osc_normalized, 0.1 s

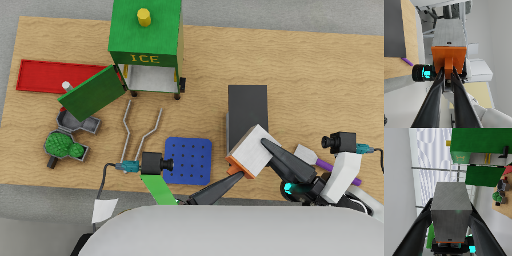R 248 -79 233, 61 77 17, 11 14 -98, 34. L 205 -30 236, 57 -82 -6, -10 -14 98, 8. Camera 131 24 811, 24 0 -97, 1 -100 0

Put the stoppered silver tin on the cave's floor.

[-0.001, 0.005, 0.000, 0.000, 0.000, 0.000, -1.00, 0.000, 0.000, 0.000, 0.000, 0.000, 0.000, 1.00]
